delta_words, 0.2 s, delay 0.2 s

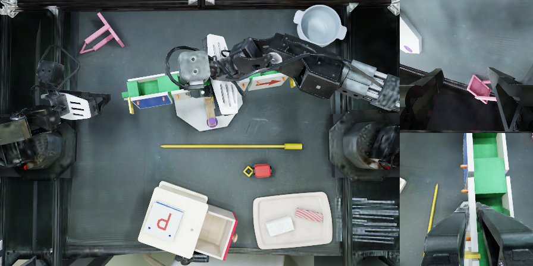R -31 603 116, -69 71 -14, -16 3 99, 7. L -289 760 131, 41 78 46, -91 38 16, 62. Camera 862, -1 100 4, 100 1 0

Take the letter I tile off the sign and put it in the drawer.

R right 4 up 4 near 24 tipaway 0 close 7 L right 0 tipaway 0
